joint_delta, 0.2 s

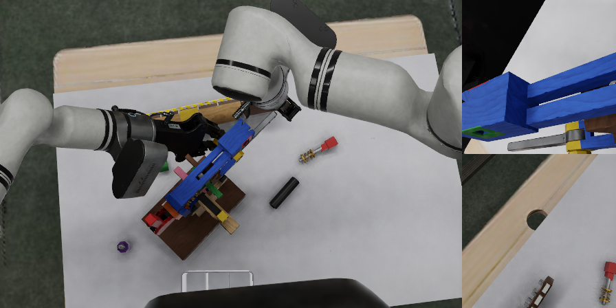R joints 84 105 -144 -57 68 84 118, 382 -88 218, 16 -21 -96, -77 -64 1, 21. L joints -39 -103 119 48 76 60 334, 337 19 175, 0 -75 -67, -51 58 -64, 20. Camera 147 14 1018, 19 -2 -98, -11 -99 0

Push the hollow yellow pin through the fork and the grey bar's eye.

R501503498505500503499501 L501499500500498504501480
